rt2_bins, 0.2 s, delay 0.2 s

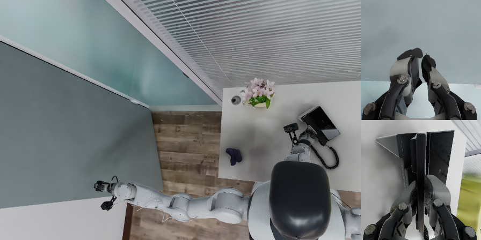R 406 -78 100, 79 -24 -57, 22 -75 62, 9. L -21 1056 415, -1 100 -5, 0 5 100, 0. Camera 151 -3 1591, 17 42 -89, 9 -91 -41

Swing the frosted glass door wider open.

0 128 128 128 128 128 128 255 128 128 128 128 128 128 255
